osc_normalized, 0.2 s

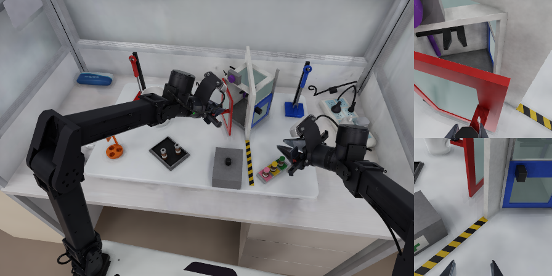R 367 -156 111, 52 73 -43, 81 -58 0, 28. L 457 43 133, 59 -60 -54, -71 -70 0, 15. Camera -110 -37 710, 61 13 -78, 18 -98 -2

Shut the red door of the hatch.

[0.000, 0.000, 0.000, 0.000, 0.000, 0.000, 0.37, 0.022, -0.093, 0.000, 0.006, -0.001, 0.090, 1.00]
